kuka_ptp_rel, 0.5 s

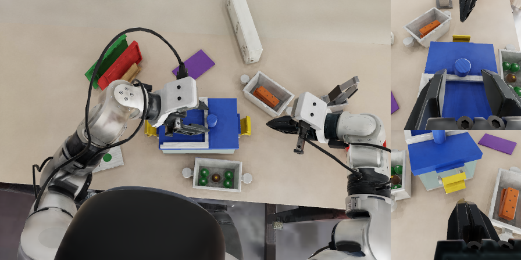R joints -39 -53 24 32 28 -5 78, 307 -148 61, 11 80 -58, 99 -13 0, 0. L joints -44 28 -21 -19 -4 61 -64, 285 -9 93, 16 -79 -58, -98 -21 1, 41. Camera 76 -27 682, 30 5 -95, 17 -99 0

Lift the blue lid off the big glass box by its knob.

L: PTP_REL {A1 0.07, A2 -2.32, A3 -1.59, A4 2.62, A5 0.90, A6 -1.89, A7 1.71}
L: GRIP(41.6)
